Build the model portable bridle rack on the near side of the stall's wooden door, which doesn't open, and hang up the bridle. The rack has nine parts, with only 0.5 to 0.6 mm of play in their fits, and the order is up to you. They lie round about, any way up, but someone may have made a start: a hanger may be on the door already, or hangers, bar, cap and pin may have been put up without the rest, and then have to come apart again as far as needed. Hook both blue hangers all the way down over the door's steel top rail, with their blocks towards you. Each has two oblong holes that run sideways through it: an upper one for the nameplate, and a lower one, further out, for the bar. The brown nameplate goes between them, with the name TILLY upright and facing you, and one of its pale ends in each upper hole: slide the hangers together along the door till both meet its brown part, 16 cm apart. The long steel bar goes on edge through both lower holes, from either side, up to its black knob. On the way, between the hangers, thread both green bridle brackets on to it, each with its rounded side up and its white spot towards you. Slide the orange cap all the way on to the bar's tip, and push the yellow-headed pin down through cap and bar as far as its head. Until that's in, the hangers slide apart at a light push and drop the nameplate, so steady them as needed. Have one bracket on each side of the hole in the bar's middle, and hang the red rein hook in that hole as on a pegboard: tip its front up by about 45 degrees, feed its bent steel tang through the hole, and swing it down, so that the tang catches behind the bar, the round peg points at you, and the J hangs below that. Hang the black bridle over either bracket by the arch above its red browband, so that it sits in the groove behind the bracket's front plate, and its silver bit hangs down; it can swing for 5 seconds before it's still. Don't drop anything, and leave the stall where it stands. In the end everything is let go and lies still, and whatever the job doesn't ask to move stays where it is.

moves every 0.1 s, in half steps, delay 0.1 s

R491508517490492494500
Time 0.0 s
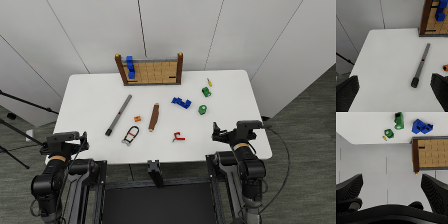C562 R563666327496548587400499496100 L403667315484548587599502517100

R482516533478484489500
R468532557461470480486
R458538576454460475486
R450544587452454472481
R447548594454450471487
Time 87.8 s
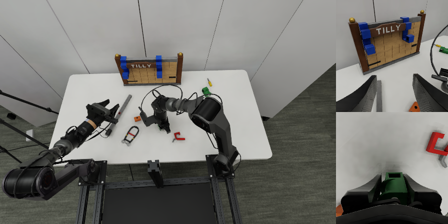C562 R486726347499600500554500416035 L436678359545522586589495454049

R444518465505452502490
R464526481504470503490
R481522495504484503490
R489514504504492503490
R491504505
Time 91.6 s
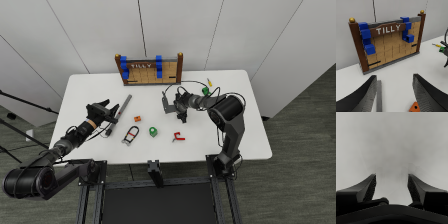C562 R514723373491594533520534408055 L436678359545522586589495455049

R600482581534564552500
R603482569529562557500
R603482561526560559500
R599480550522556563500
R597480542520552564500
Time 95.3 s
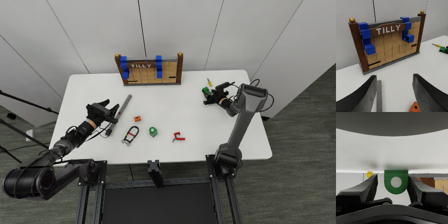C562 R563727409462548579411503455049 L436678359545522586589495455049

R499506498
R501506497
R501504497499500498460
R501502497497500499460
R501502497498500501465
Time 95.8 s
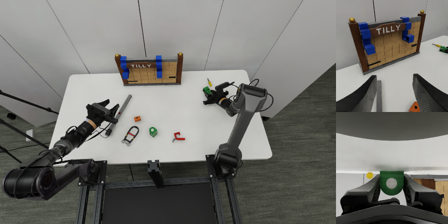C562 R563727409463549579410504456036 L436678359545522586589495455049

R501502497498500501465
R501502497498500501465
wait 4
R499486498
R497472499
R484458495503492489490
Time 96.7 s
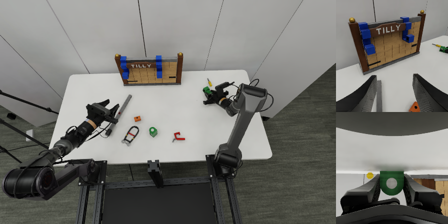C562 R563727409463550578410503456036 L436678359545522586589495455049

R468446495510482481490
R441448489516466463490
R422458484518456451490
R409468477520448441490
R407474474520444438490
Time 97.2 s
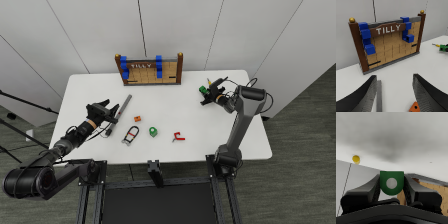C562 R553720406461556573422522441036 L436678359545522586589495455049

R409476473523442439490
R412478474524442441490
R414478473524442441490
R414478473525442442490
R414478470523444443490
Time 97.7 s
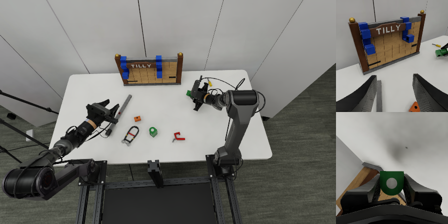C562 R533719398458565563470556422036 L436678359545522586589495455049

R414478470524444445490
R416478469525442447490
R416478473525440447490
R416476473526440449490
R415478472525440450490
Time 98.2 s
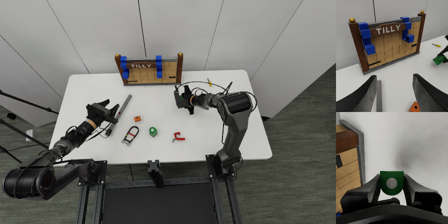C562 R515719388461575554529566430036 L436678359545522586589495455049

R415480467525440450490
R417482466523440451490
R418482464523436451490
R418482461523436451490
R418486459522434449490
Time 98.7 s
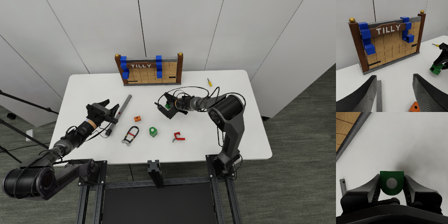C562 R501719379467581549573555459036 L436678359545522586589495455049

R420492455517436449490
R421498453517438449490
R423500452517436449490
R428506453515440453490
R433512457514444455490
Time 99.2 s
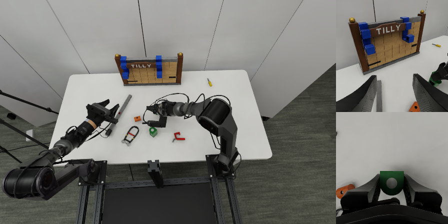C562 R484720366477586546597520509036 L436678359545522586589495455049

R450522468510460469490
R466530480507474480490
R480526493504486491490
R489518501503492496490
R490510503
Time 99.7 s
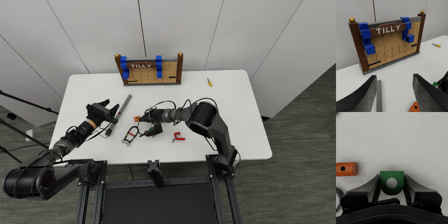C562 R478725360483587546594501533036 L436678359545522586589495455049

R492510502
R494510501
R494510501
R494510501
R496510500
R497510499
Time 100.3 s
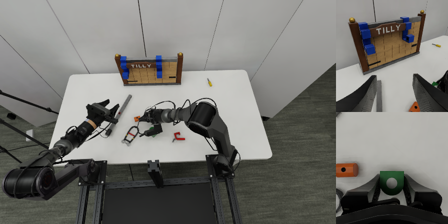C562 R477725361483587547594501534036 L436678359545522586589495455049

R499508498
R499508498
R499508498498500501517 L497518511491496508500
R499508498498500501517 L495536519481492515500
R500490491500500500514 L486562533465486527500
R500458488 L480576541455480534500
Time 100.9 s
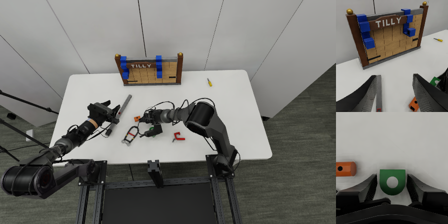C562 R478727360484587546594500534051 L436682360543531585590496456049

R508436482501506506500 L477586540444478538494
R519424476499510510500 L476588534437478540494
R540428482489526522500 L477586524432482538500
R555434492483538530500 L478582517429484537500
R564440501479550539500 L480576509425488530500
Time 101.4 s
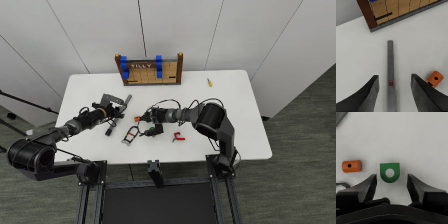C562 R481718357481587545596508526052 L432702368517573567595506469044

R568440503477558545500 L484572504422490525500
R563440502479562548500 L487568498420494517500
R561440503480564550500 L485564497421496514500
R559442499481566552500 L485550494433498508500
R559442499481568552500 L486538492445498503500
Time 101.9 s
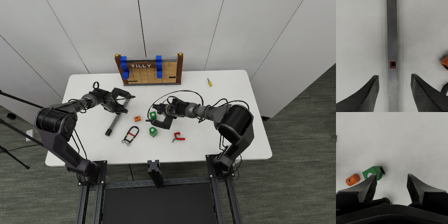C562 R495708359475588540592534482052 L430719369501598518595504470044

R558442497481568552500 L490518494466500501500
R558442497483568551500 L494504497484500500500
R558444497484568553500 L496496500
R558444497485568552500 L495492503
R557444496486568553500 L496494505
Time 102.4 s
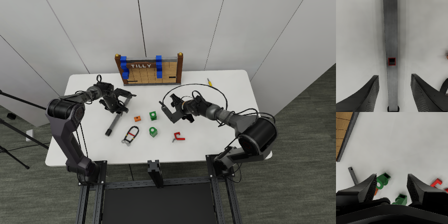C562 R509698359467585542558553438052 L429724368500600499595500470044

R555446497488568552500 L496494505
R557448496488566552500 L497494502
R557450496488566552500 L498496501
R558450493491566553500
R557454491489566554500
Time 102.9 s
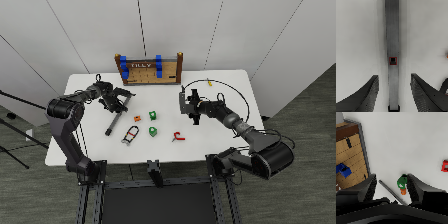C562 R522689360462577552503557418052 L429723369500600499596500471044

R558456488492564555500
R555456488492564555500
R555458488495562556500
R553458489496562558500
R553460489500560557500
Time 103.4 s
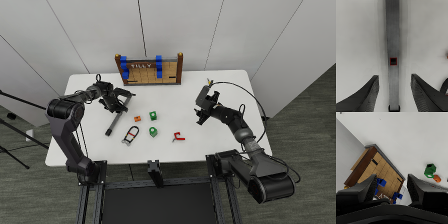C562 R537681360465567565446543427052 L429723369500600499596500471044

R550460488500560557500
R549462489503560558500
R547464490504558557500
R539468492507548549500
R530472492506538540500
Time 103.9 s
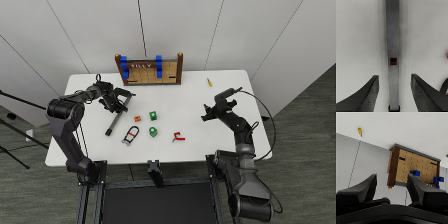C562 R551675359475555580409515461052 L429723369500600499596500471044

R512478493506522524500
R502484495505508513500
R495488496506502506500
R494488497
R494488497
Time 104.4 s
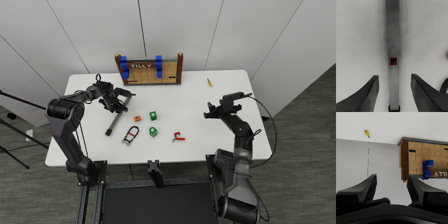C562 R555673358479551583403503474052 L429723369500600499596500471044

R495486498
R496490497
R497494499
R497496499
hold
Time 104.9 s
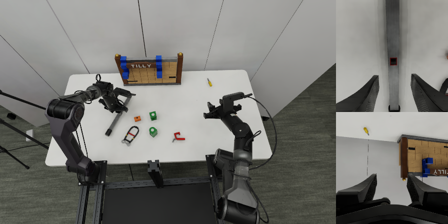C562 R554672358479549585404503474052 L429723369500600499596500471044

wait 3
L499514498
L499526498
L498546497498500501500
L496564493
L495562491
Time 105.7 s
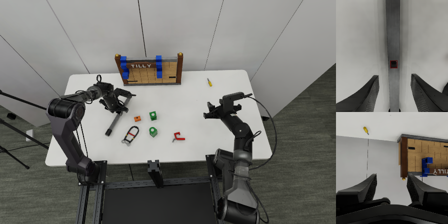C562 R554672358478549585404503474052 L429726369500600500596500471044

L495550491
L497532495
L499520494
L498514492498502501487
L498512492497502502487
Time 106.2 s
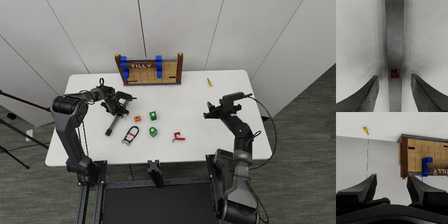C562 R554672357478549585404503474052 L428732369500600499596500471041

L498512492497502502494
L498512492
L498510492
L497508495
L499504498500500500469
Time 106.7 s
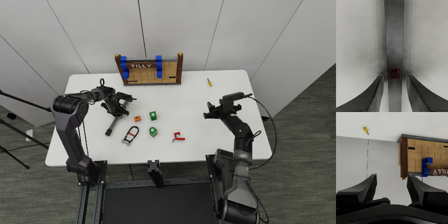C562 R554672357478549585404503474052 L428733368500600498596499471031

L500502500500500500469
L500500500500500500483
L500500500500500500483
L500500500500500500483
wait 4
R483506503490490499500 L500486500
R464510506482480496500 L500472500
R439520509466466492508 L515452506503492496490
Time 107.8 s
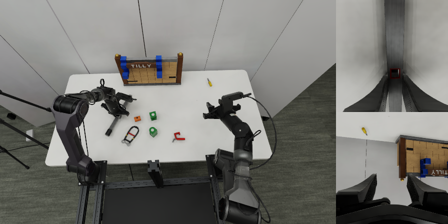C562 R552672357476551583405503470052 L428733368500600498596499471018

R422526512455456486508 L529432511505486493490
R406536512451454477508 L567424526511466482490
R397542512449454471505 L603426536513448474490
R390550513454460464500 L630428544514434467490
R387556515459464456500 L640428545513428461490
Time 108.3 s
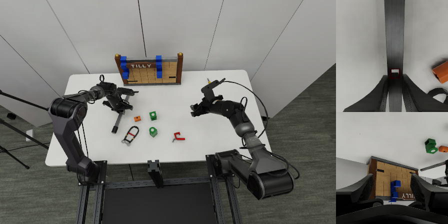C562 R532679360462577551420500440064 L437724371507600502599493489018

R404552517472474458500 L644428545511426457490
R424544520484482463500 L646428544507426455490
R458528514494492476500 L651430549508426452490
R483514510498498488500 L655434548507426450490
R497504506 L656440546503428448490
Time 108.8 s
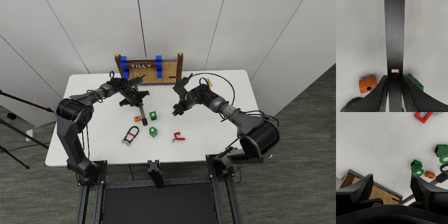C562 R514689363477592530432507427064 L464713378528595515587469537018

R498500505 L655442544500430447490
R498500505 L631446537500442452490
R499500507 L609450531502454458490
R498500505 L568460524503472473490
L539468517505486484490
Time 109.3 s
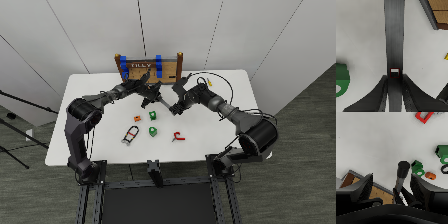C562 R514690363478593530432508427064 L488708383543586529554450568018

L521472513504494491490
L516472512505498493490
L515472510505498493490
L512474509506498494490
L511476508506500494490
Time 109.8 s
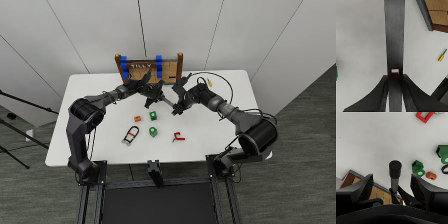C562 R514690363478593530432508427064 L490707384545584530549449570018

L509480504504500495490
L506484503
L504490503
L501494502
hold
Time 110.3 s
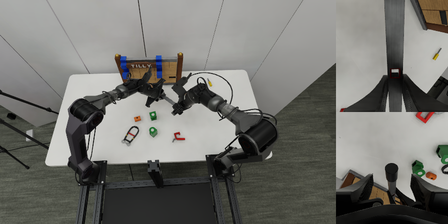C562 R514690363478593530432508427064 L491705385546583532548446570018

hold
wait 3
R499508503
R498516508
R495530512
R491538517502500503500
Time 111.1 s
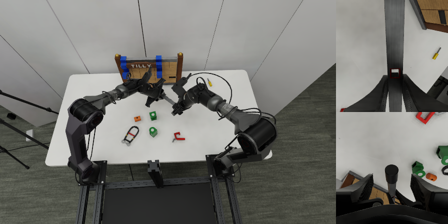C562 R514691364479593530432508427064 L491705385546582532548446569018

R491542517
R491542517
R491532512
R491524509
R496514505
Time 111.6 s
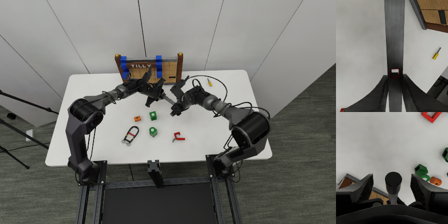C562 R512698366479593530432508427064 L491705385546582532548446569018

R497508502
R498504501502500503474
R498504501502500503474
R500504500501500502487
hold
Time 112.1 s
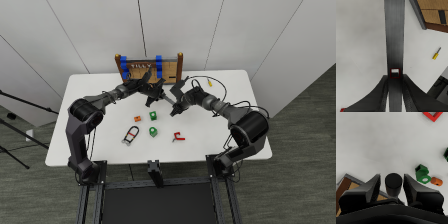C562 R512699367478593531432508427039 L491705385546582532548446569018

hold
hold
R498500501501500502462
R500500500501500502462
R500498500500500500475
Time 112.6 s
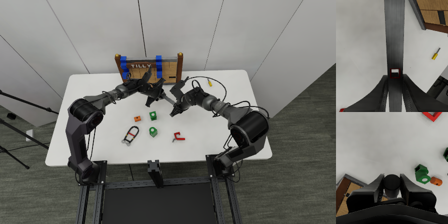C562 R512700367477592531432508427026 L491705386547582533548446569018

R501500502500500500475
R500498500500500500475
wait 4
L499502498500500500515
L499502498500500500515
L499502498500500500512
L499506498
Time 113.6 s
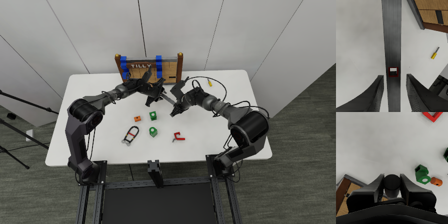C562 R512700367478593530432508427026 L492704386547582533548445568031

L499508498
L499508498
L490496494
L482482492
R517502518512494493490 L469468485500506504500
R536506535524486486490 L459462480503512510500
R567512563541474475490 L453478481511532519500
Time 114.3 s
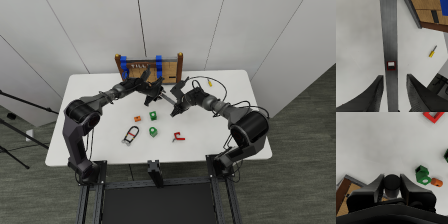C562 R513701367479593532433510426026 L490700384548581533548444568032

R590512587555464467490 L449498483518548529500
R605506602562456463490 L448516485523562537500
R609502609564450462490 L447524486524568539500
R609494609561448466490 L448526488525572541507
R608490607558446468490 L448526488524574539507
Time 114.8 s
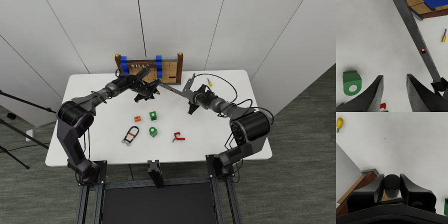C562 R534704384489581558460550423026 L482698383544585529577448537033

R607482605553446475490 L449524487523574537508
R603474603548444483490 L449526487523574537505
R590464599545444495490 L450526489522576536507
R580454597546442504490 L452526488522576536506
R549450587540446514490 L455526489520576535507
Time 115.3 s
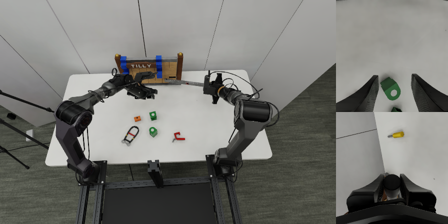C562 R558701405475560576496578438026 L475701382537590523593466483046

R523452574534448520490 L456526488518576536500
R493466552522462520490 L458526487518578536506
R472478536512476516490 L460528486517578534500
R474488519504488511490 L467528482515578535506
R482492508500496509490 L471526482515578535500
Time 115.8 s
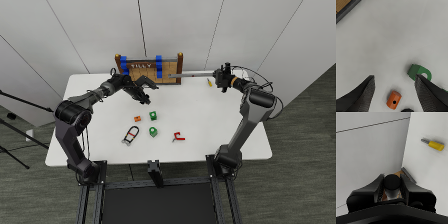C562 R564695418451542576505589454026 L470704379529594520574491433056

R487494501499498510490 L475526480512578534500
R488494500499498510490 L480526477512578534500
R488494500499498510490 L486524476511580535500
R491494500499500507490 L490524474511580535500
R494496501 L491524475511580535500
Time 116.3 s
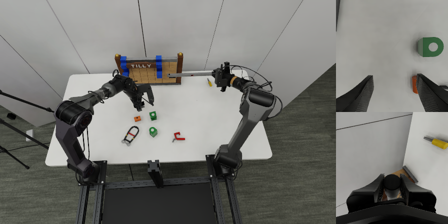C562 R562695418449541576504589454026 L467707376520596518528512405059

R496498500 L494524476508580535500
R496498500 L495522475508580535500
R498498501 L500522475506580536500
L503524473504578537500
L508524473505578538500
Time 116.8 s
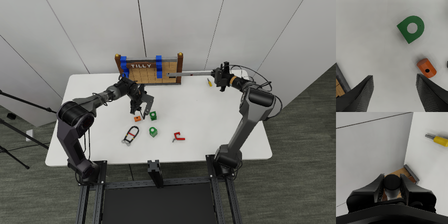C562 R562694418448540575503589454026 L467710372511598519476521405059

L516524471505578538500
L522522469503578537500
L534522467503578537500
L543520467502576540500
L543516471502564533500
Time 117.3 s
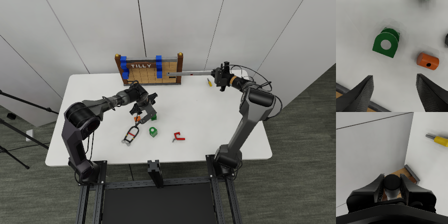C562 R562694418448540576502589455026 L473714364500598521422513439059

L539514476502552529500
L519510485502530520500
L505508493501514513500
L496506497499506510500
L495506498498502508500
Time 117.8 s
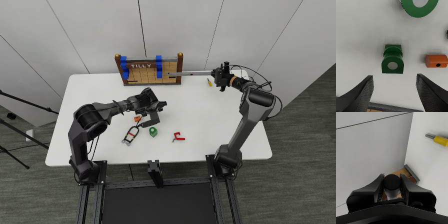C562 R562694418448540576502589454026 L479715361494597524408504462059

L495504498498502505500
L494504497
L495504498
L496504497
L496504497
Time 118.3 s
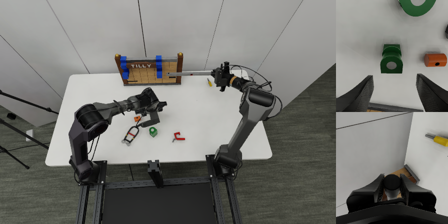C562 R562694418448540576502589454026 L478716361493597524407502463059

hold
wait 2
L504512503
L507526505500502500500
L508544509500504500500
L508554514
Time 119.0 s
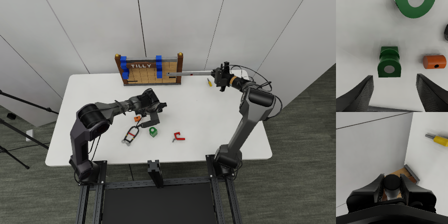C562 R562694418448540576502589454026 L478718360491597523407500463059

L505548513
L500538512
L499520510
L499508507
L498504505500498500489
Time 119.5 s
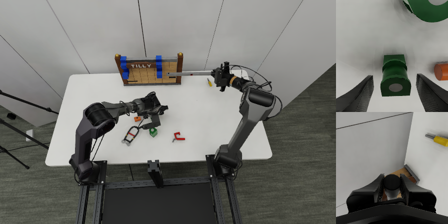C562 R562694418448540576502589454026 L479726362492597523406500467059

L498502505500498500489
L498502505502496499494
L497498506
L498498505
L500498504
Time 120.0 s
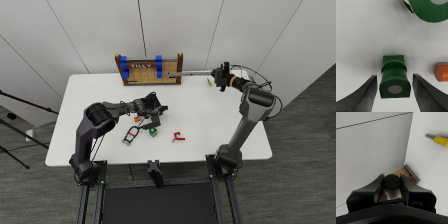C562 R562694418448540576502589454026 L479727362491597523406499466049

L500498504501500497460
L501498502499500498460
L501498502499500498465
L500498500500500500465
L501500502500500500465
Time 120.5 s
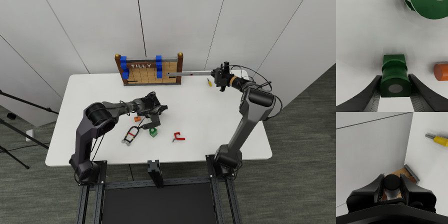C562 R562694418448540576502589454026 L478727362491597523406500465036

L502500499
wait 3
L502486499500500500508
L500472500
L502460503501492490500
L501452506501482481500
L506458515501466465500
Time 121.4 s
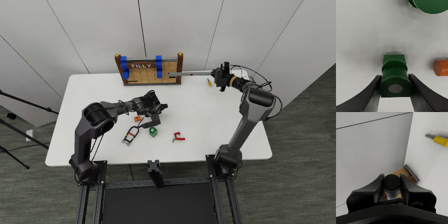C562 R562694418448540576502589454026 L479723363493597524407502464036

L508470523501454453500
L511480528503446443500
L514484529503442439500
L514482529503440439500
L515478531503438439500
